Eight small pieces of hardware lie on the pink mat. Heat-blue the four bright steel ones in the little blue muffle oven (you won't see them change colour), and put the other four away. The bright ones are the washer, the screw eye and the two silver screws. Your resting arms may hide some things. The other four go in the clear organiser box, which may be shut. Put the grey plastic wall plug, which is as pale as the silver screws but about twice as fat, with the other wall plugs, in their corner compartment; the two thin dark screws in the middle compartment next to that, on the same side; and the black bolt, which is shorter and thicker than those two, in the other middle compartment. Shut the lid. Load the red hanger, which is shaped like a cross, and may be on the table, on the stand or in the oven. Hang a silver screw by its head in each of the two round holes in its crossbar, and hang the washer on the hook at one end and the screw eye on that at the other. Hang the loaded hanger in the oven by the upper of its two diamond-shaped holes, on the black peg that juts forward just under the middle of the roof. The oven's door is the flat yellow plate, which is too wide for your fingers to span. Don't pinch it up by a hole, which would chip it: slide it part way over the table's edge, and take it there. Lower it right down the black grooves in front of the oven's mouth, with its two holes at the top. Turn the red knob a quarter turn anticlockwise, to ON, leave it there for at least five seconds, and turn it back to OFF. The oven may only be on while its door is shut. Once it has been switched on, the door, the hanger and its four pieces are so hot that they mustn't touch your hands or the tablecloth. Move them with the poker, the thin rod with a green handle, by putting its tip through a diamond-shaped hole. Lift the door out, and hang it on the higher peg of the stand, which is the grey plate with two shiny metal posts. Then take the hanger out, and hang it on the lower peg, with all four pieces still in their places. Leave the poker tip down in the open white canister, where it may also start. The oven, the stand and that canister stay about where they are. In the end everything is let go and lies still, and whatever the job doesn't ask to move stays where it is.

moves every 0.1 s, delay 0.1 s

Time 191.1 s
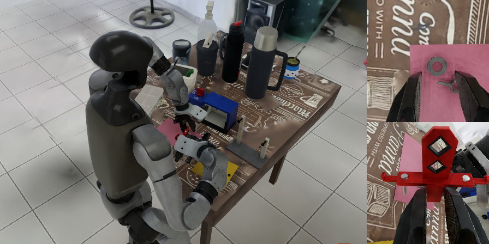C545 R501693425456536582541427554014e500679349 L506714447525594478439498421032e467636470

L501507501e498511504
L501506500
L502503501
L501502501
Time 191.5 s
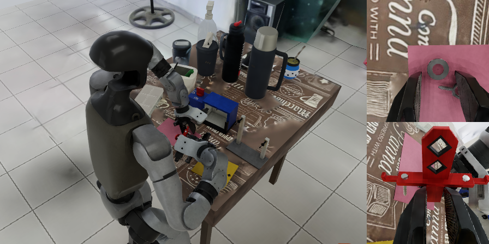C545 R501693425456536582541427554014e500679349 L506716447525594478439498421032e467639471

L500502500500500500485
L499502500500500500485
L498502499500500500491
L498502499500500501495
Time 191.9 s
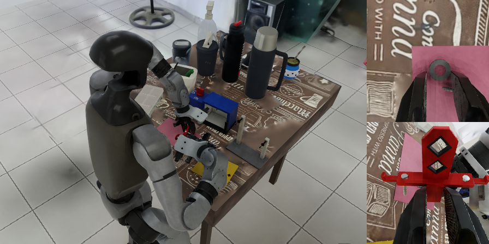C545 R501693425456536582541427554014e500679349 L507716448526594479439499421021e467639471

L498502498500501501495
L498502498
L498494499500500501506
L498485499
L498482498
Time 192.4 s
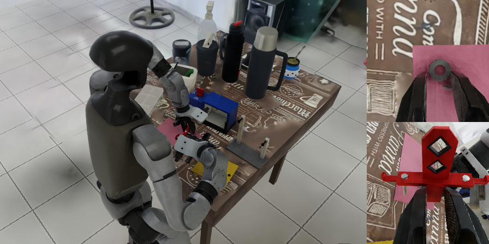C545 R501693425456536582541427554014e500679349 L507715448526594480439500421021e467639471

L498484497
L498492497
L498496498
L499499498
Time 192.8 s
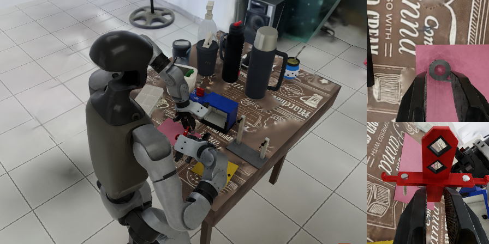C545 R501693425456536582541427554014e500679349 L507710448526595480439500421021e465635471

L500499498
hold
Le498503502
R498503505 L499494498497500501500
R495505510 L498489499495500503500
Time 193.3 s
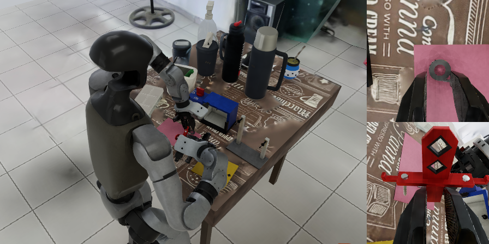C545 R501693426456536582541427554014e500679349 L507710447525594479439498421021e465635471

R492506514 L497487500495499504500
R491506515 L498486499495499504500
R493504510 L498490499496499503500
R494504509 L498489498495499504500
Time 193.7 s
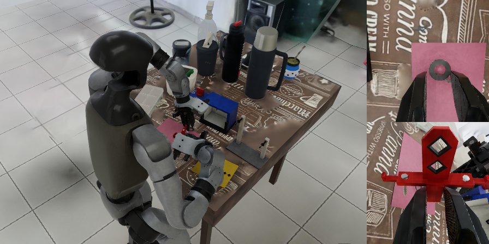C545 R499695429456537582541427554014e499682351 L506706448521594474440492420021e464633471

R494503510 L498486498494498504500
R493503512 L497483499493498505500
R493504512 L496483499493498506500
R493505512 L497483499493498506500
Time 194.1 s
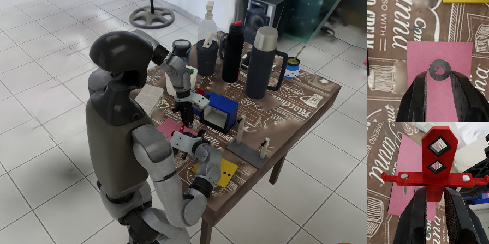C545 R497696432456537582541427554014e499683354 L505701447516593468442483420021e463631471

R494504509 L498488499495498504500e497502502
R495503508 L497488498494498504500e497503503
R495502508 L497486499493498505500
R495502509 L497483499492498506500
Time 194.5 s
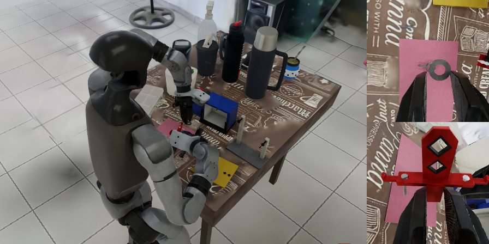C545 R496698435457537582541427555014e498685356 L503696446511592461445473421021e462630471

R494503508 L497482500492498507500
R495502507 L498487500494499505500
R496501505 L497488500493498506500
R497499503 L495487500492498507500
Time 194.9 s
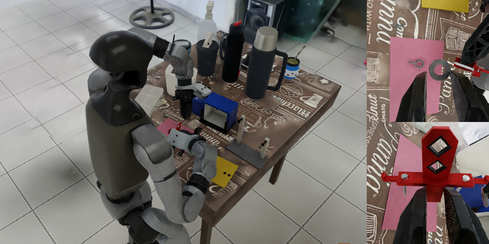C545 R495699437457537582541427555014e498686357 L502691446505588453449462423021e462629470

R498499502 L496486500491497508500
R498498502 L496488500493498507500
R497498502 L496490500493498507500
R497498502 L495490500492498507500e503505501
